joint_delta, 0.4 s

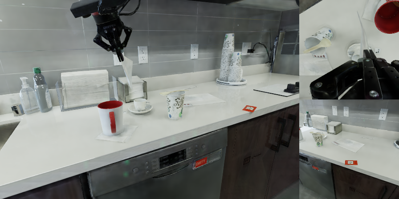R joints 18 16 17 -85 -25 98 61, 592 267 275, 14 -29 -95, 41 89 -21, 2. Camera 37 400 302, 88 -37 -31, -40 -92 -4

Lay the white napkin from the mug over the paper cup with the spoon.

R537376508242213527316499
